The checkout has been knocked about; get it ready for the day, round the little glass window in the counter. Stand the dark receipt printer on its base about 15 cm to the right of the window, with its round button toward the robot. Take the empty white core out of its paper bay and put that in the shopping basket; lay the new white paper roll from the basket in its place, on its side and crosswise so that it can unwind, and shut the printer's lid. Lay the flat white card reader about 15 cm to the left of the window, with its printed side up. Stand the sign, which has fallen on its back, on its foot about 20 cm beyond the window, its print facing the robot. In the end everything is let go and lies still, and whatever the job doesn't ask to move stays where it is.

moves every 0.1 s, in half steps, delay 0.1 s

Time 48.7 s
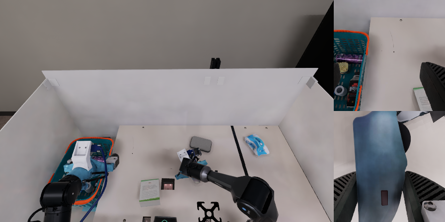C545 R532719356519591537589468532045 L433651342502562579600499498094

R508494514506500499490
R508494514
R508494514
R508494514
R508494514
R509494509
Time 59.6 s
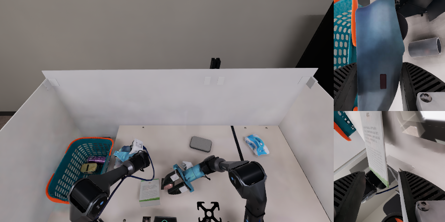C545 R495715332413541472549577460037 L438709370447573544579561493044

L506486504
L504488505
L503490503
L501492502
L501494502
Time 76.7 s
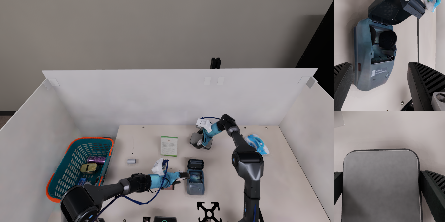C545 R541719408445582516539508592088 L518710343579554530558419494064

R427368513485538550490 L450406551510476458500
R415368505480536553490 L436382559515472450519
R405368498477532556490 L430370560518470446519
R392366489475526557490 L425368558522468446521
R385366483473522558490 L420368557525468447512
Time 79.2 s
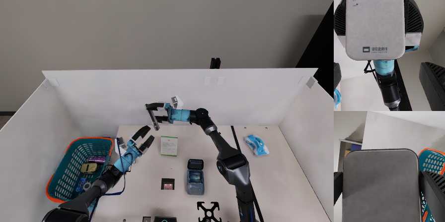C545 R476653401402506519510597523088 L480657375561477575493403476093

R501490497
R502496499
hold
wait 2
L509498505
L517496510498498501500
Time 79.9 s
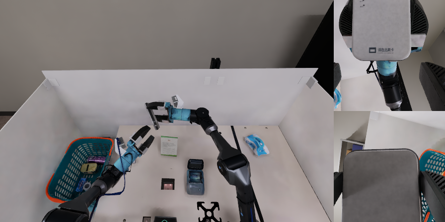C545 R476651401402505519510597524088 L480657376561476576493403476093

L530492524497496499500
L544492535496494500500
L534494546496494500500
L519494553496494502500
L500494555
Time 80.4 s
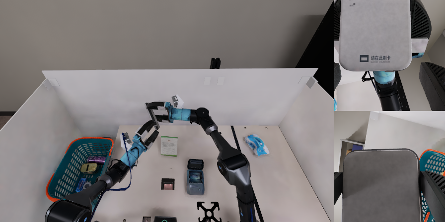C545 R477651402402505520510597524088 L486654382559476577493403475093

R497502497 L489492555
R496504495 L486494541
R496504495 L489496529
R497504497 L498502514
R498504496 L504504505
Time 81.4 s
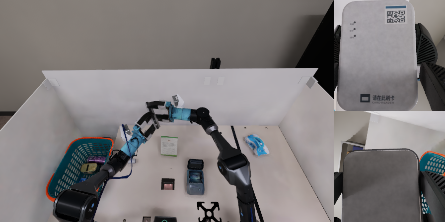C545 R477651402402505520509597524088 L484653392557476578493403476093

L502504499
hold
hold
hold
hold
L500498500500500500460
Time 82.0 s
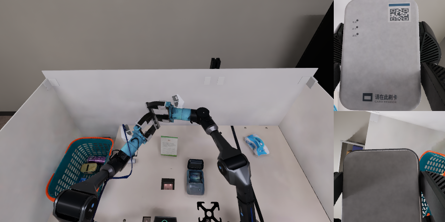C545 R477651402402505520510597524088 L484653392558477578493403477093

L500498500500500500460
L500500500500500500460
L500500500500500500460
L500500500500500500460
R500500500500500500514
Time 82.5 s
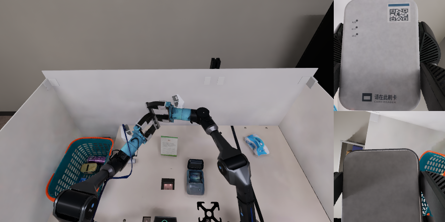C545 R477651402402505520510597524088 L484653392558477578493403477087

R500500500500500500508
R500500500500500500506
L499496498
L499494498
L499496498
R510500498 L499496498
R520500496 L499496498
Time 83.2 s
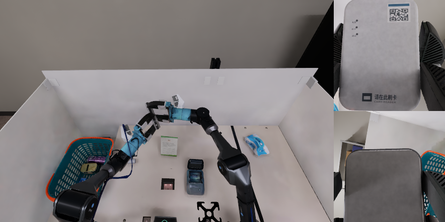C545 R477651402402505520510597524093 L484654392558478578494403477088

R540500491 L495504489501500502490
R559498489 L490512478500500504490
R559496491 L492536466494496520490
R549492491 L496554456489494534490
R528494494 L506572454487494550490
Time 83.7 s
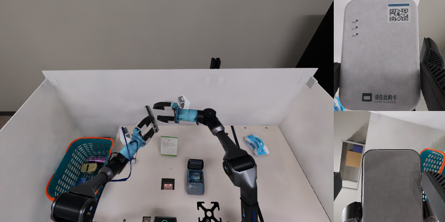C545 R485651400402505520509597523094 L482659389558485580500402481088

R512500497 L512586453484494557490
R506504499 L515596450482498563490
R504504500 L511602445481500565490
R504504500 L503602442479502566490
R504502500 L498602437479504566490
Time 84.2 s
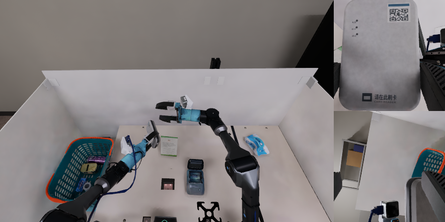C545 R487650399402504520509597524094 L483678379555520581539408496088

L490600432481508565490
L482598431481510565490
L473592429480512564490
L467588427481512565490
L458584425479514566490
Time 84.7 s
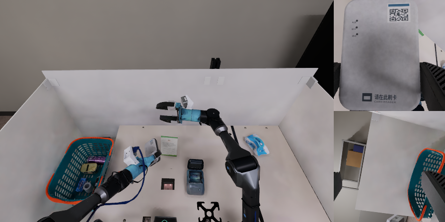C545 R488650399402504520509597524094 L479699365542555572576435506088

L451580423478516564490
L441576421477516563490
L436570419477516563490
L431564423477516561490
L428558427479514560490
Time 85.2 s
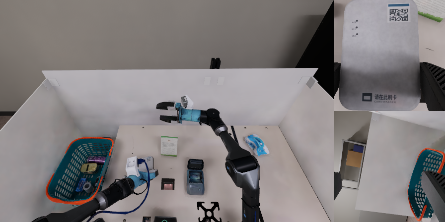C545 R488650399402504520509597524094 L467715348516581557598479502088

L440556444484512547490
L453558459489508535490
L471554478495506522490
L483548490497502512490
L492534497499502507490
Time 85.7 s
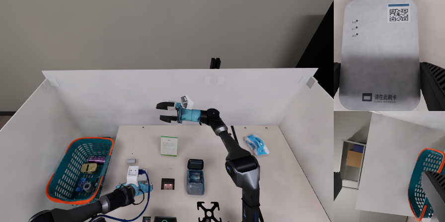C545 R488650399402504520509597524094 L459724341502587550600499497088

L497524499
L496514500
L495508498
L494506496
L492508497
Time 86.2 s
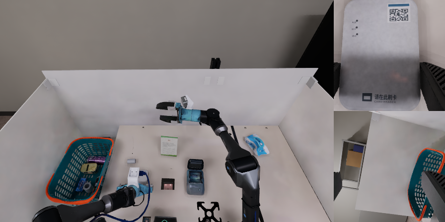C545 R488650399402504520509597524094 L460727341502587550600500497088

L492506497
L494506496
L494504496
L494504496
L494504496
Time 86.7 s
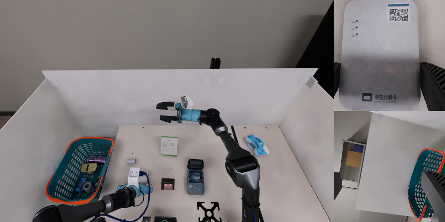C545 R488650399402504520509597524094 L459727341501586550600501496088

L497504497
L497502497
L498502496
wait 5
L497502499499500498514
L497502499500500500507
L499502498500500500506
L503498503
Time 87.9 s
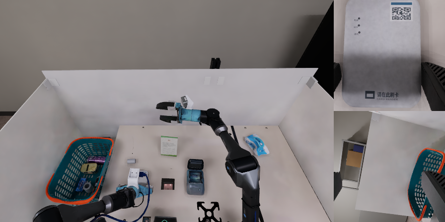C545 R488650399402504520509597524094 L459728340501587550600502495093

L504496505
L504496505
L503480497
L501464488
L499440498494496505500
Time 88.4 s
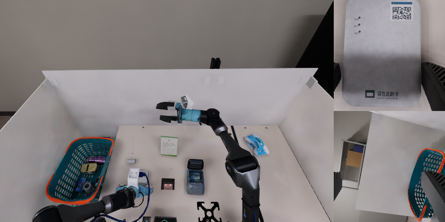C545 R488650399402504520509597524094 L459727340501587550600502496093

L496426511487490510500
L489432549475488513490
L479448581465488515490
L467470607458492510481
L461482620457498502486
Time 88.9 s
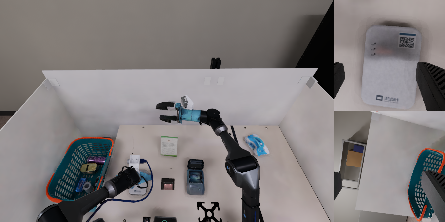C545 R488650399402504520509597524094 L457715349490593536599509504081

L450492623461502491493
L442498620467506484500
L449502593477508482500
L461502565485508485500
L482500532491506491500
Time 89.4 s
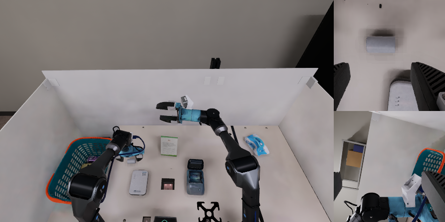C545 R488650399402504520509597524094 L446715373496599513600504503071

L497498512496504495500
L503496503
L503496501
L503496503
L502494504
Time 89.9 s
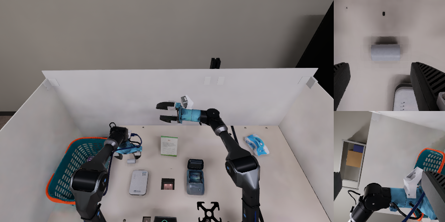C545 R488650399402504520509597524094 L444715376498600510600502502071

L502496504
hold
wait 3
L501510502
L502520504
L503540507502498499500
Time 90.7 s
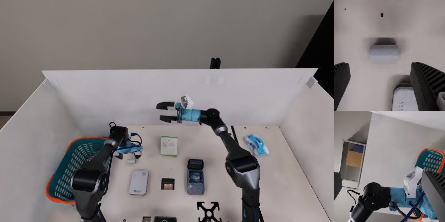C545 R488650399402504520509597524094 L445715376499600509600501501071

L502558510
L502564510
L502562510
L501546508
L501532506
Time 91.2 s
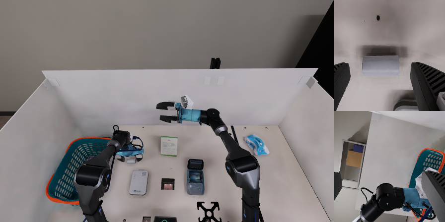C545 R488650399402504520509597524094 L445726377499600509600501501071

L501518502
L501510502
L500506500
L500506500
L500506500
L500506500
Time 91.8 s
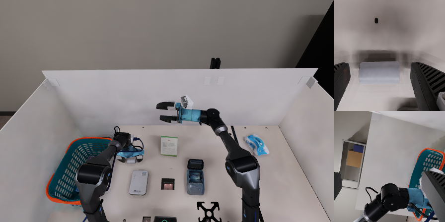C545 R488650399402504520509597524094 L445728378499600510600501501071

L500504500
hold
hold
hold
L499500498498498501460
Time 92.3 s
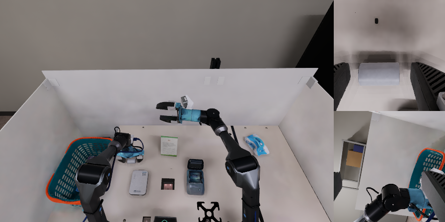C545 R488650399402504520509597524094 L445729378499599510600501502071

L500500500498498501460
L500500500500498500460
L498498501500500500460
L498498501500500500460
L500498500500500500460
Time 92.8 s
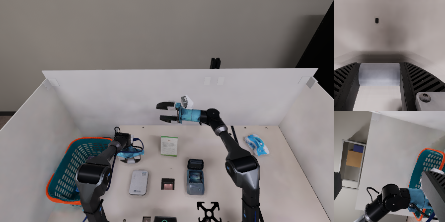C545 R488650399402504520509597524094 L445729378499599510600501503043

L498482496
L496464495
L473430493504504505490
L450400492510508507490
L410392490516512512490
L381396487519516518490
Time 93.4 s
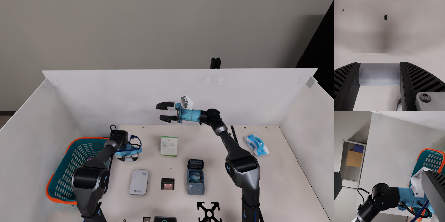C545 R488650399402504520509597524094 L439717376498599513600502501043

L359416479515520524490
L354432471510522528490
L351460459500526529490
L349482451491528530490
L355514444480532529490
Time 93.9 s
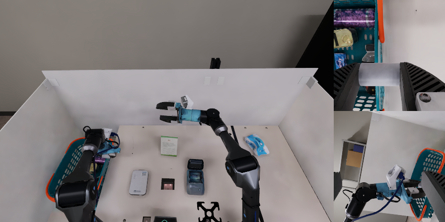C545 R488650399402504520509597524094 L413705373487597520598515490043

L361536439474534525490
L375562435467534519490
L386584435462534513490
L405600429459532505490
L418608423458532499490
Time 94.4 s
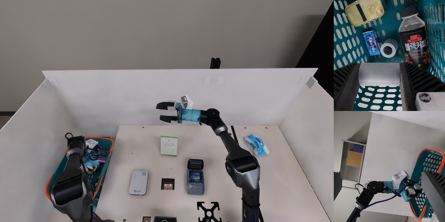C545 R488650399402504520509597524094 L387716360479598504592521466043

L434614426463528497490
L446616432469524494490
L458616451481516497490
L465616465491512500490
L470608481496508502490
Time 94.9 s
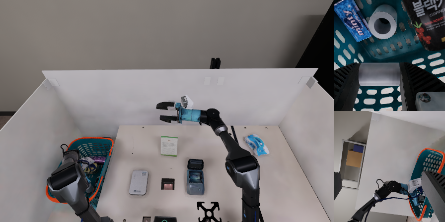C545 R488650399402504520509597524094 L376740346483597485586507450043

L472600486
L478578490
L483562490
L488540492
L491526495
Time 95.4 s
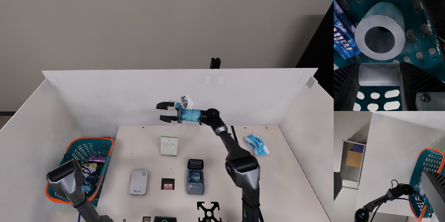C545 R488650399402504520509597524094 L371758344482597485585507448043

L496514495
L498506495
L498502495
L498502495
L499502494
L499502494
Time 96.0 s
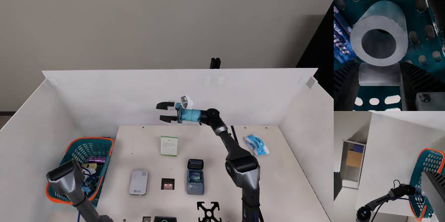C545 R488650399402504520509597524094 L371760343482597485585507448043

L498502496
hold
hold
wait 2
L500500500500500500514
L500500500500500500514
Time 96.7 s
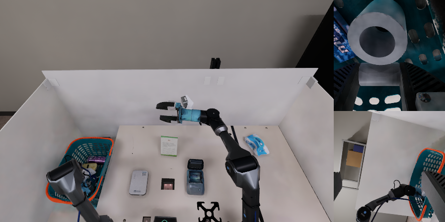C545 R488650399402504520509597524094 L371760343482597485585507447044

L500500500500500500511
hold
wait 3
L503488501
L506474504
L512448508502504499500
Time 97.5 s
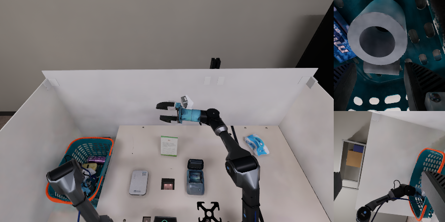C545 R488650399402504520509597524094 L371760343482597485585508447055

L517424514501506497500
L525426522501520493500
L531436530501534487500
L530450539503550483500
L533460544504558481500
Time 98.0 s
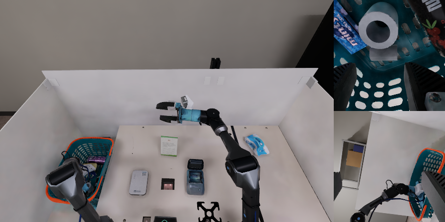C545 R488650399402504520509597524094 L373750345484598487578505438055

L532466547504562479506
L531466545504562479506
L527470536505550482500
L524476529505536487500
L515482519503520492500
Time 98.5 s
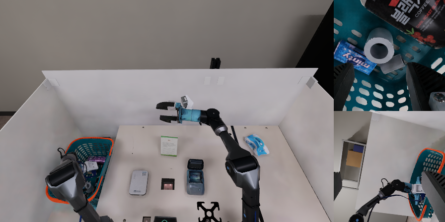C545 R488650399402504520509597524094 L378745352494600493548497412061

L509482516503508497500
L508484512
L507486510
L507488510
L507488510
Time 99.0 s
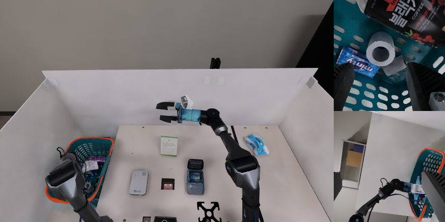C545 R488650399402504520509597524094 L379745353495600494544496410061

L506488508
L504492505
L502496504
hold
hold
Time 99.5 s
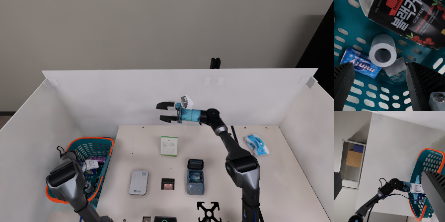C545 R488650399402504520509597524094 L379743354496600495544497410061

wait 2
L499512498
L499522498
L497548497
L495574494
L494584492
L495582489
L496562491
L495546489
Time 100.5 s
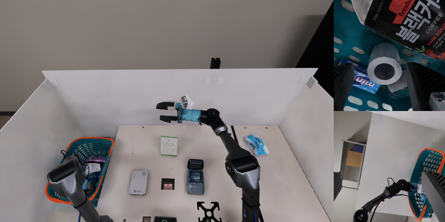C545 R488650399402504520509597524094 L379755355496600496543498410061

L495530489
L495520489
L497516488
L497514488
L497514488
L499514487
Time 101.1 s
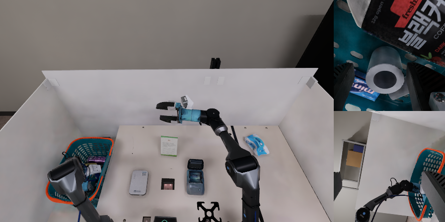C545 R488650399402504520509597524094 L379758355496600496543498410061

L500510489
L499506494
L498504496
hold
hold
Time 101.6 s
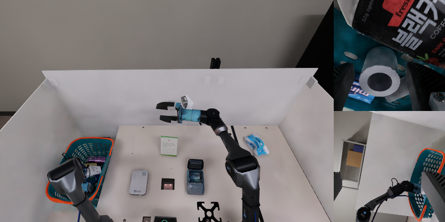C545 R488650399402504520509597524094 L379759354496600495543497410061

hold
hold
L500500500500500500460
L500500500500500500460
L500500500500500500460
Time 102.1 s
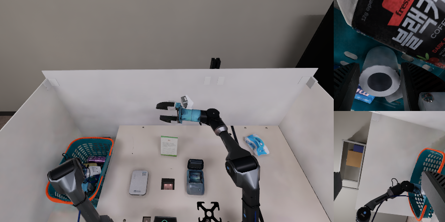C545 R488650399402504520509597524094 L379759354496600495543497410046

L500500500500500500460
L500498500500500500460
L500500500500500500460
L501480502
L501462502
L504420509504496500490
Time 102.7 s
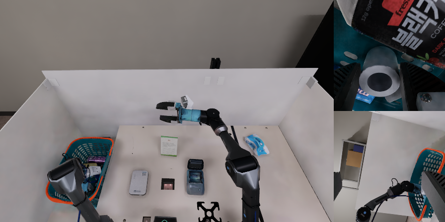C545 R488650399402504520509597524094 L379759354496600495543497410044

L504382520509492500490
L506362543520478500490
L511356565530464498490
L523356577539452494490
L534358581543450489490
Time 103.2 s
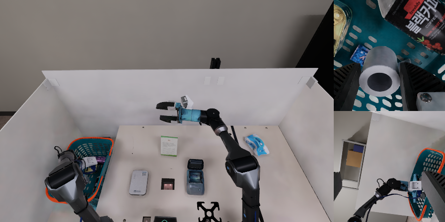C545 R488650399402504520509597524094 L379738359495600504554506416044

L554362581543450483490
L570364578542450477490
L593374570538450468490
L608380566536452462490
L626394558530456454490
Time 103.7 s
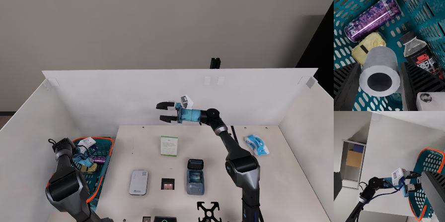C545 R488650399402504520509597524094 L389714373501596528582515445044

L639404552526458449490
R508502488498502495500 L650420543517460444490
R515502474496504486500 L659430532512464442490
R534508443494510472500 L666446518502466440490
R548514422493516459500 L670458508494470437490
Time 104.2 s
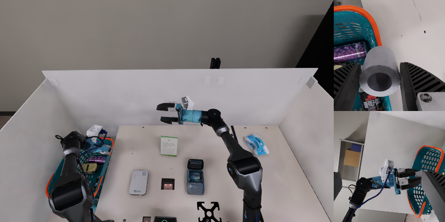C545 R489650395402509520513597522094 L416700381521589541596490473044

R563528406493522450500 L672468498487472436490
R570540401493526446500 L671474490480474436490
R575556403495530445486 L668476480475476439490
R577566407498532446486 L665476472471476441490
R578574410503532448483 L664478464467478445490
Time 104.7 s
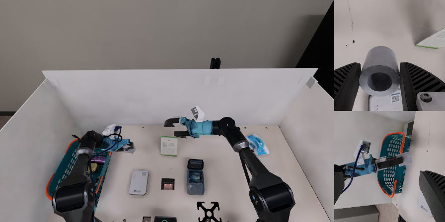C545 R503655373415542531548586514085 L449698380546581536587451497044

R583576417508532450489 L659480460463480446490
R582582424513530455494 L653478456460480450490
R579584427516526458500 L648478454458478451490
R570584436519520463500 L645480451455478454490
R562582442520514467500 L641480448452478456490
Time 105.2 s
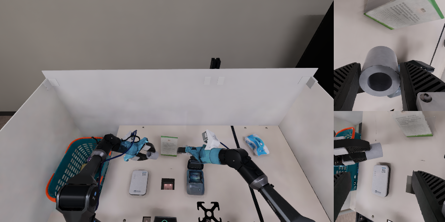C545 R521674349443567547579561507071 L483698368568570520563429531044

R542562462518508477500 L636476446450478457490
R527542477516504486500 L632474443446478458490
R511516495513502494500 L624472445448480462490
R500498504509500500500 L618468445449480464490
R495490509507500501500 L592470457459484472490
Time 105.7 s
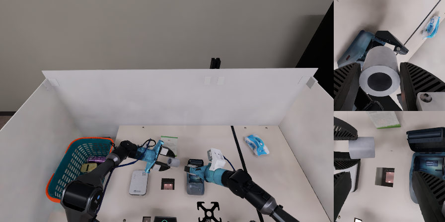C545 R527685342453571553586551508071 L506696358580559510541433562044

R493490510507500501500 L568474470469488479490
R493490510507500501500 L539480485483492486490
R495490509507500501500 L522484495491496491490
R495492509 L513486499497498493490
R498496505 L511486500
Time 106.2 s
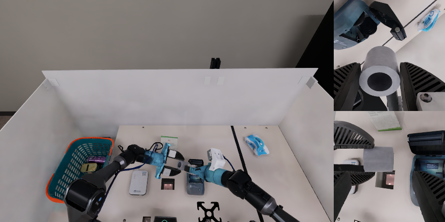C545 R527684343453569555586551509071 L515694352585553506531441575044

R499498503 L511486500
L509488500
L508490499
L506492499
L504494498
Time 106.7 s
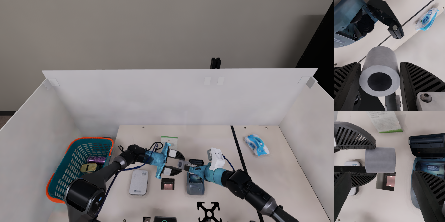C545 R527684343453569555585551509071 L516693353586551507529441576044

L502496499
hold
hold
hold
R494506505499500503500
R489512509498500505500
